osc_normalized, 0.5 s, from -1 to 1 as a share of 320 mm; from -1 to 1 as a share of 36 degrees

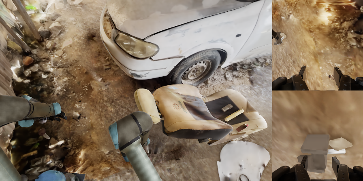R 455 92 -97, 50 5 -87, -10 100 0, 52. L 443 548 152, 11 -40 -91, -15 90 -41, 58. Camera -51 -57 1171, 63 4 -78, 7 -100 0

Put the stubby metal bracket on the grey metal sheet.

[0.012, 0.001, -0.019, 0.000, 0.000, 0.000, -0.20, 0.000, 0.000, 0.000, 0.000, 0.000, 0.000, -0.32]
